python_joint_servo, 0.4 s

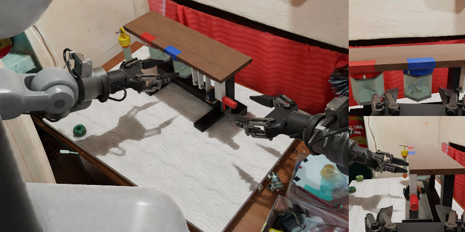R joints 53 -11 -105 117 69 3 -26, 468 -210 168, 63 73 -26, 75 -66 0, 72. L joints 147 45 -95 -101 -87 -6 -8, 606 -31 170, 63 -73 -26, -76 -65 0, 69. Camera -123 -199 736, 69 16 -70, 12 -99 -12
right.servo_j([0.921, -0.187, -1.828, 2.043, 1.212, 0.051, -0.459])
right.gripper.move(0.072)
left.servo_j([2.565, 0.793, -1.652, -1.757, -1.520, -0.102, -0.136])
left.gripper.move(0.069)

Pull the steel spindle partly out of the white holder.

right.servo_j([0.922, -0.149, -1.848, 2.035, 1.226, 0.072, -0.430])
right.gripper.move(0.063)
